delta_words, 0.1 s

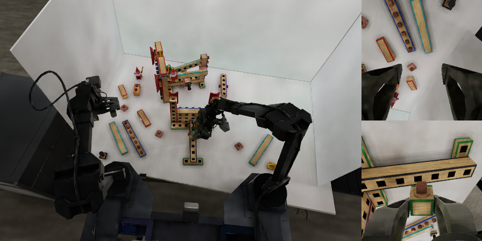R 68 896 442, -42 89 -16, -2 -19 -98, 31. L -296 740 443, -5 98 17, -97 -1 -23, 54. Camera 996, 1 87 50, 100 -1 0

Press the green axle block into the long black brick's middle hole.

R left 5 down 6 near 6 ccw 1 close 31 L right 1 down 2 away 1 tipaway 0 open 1
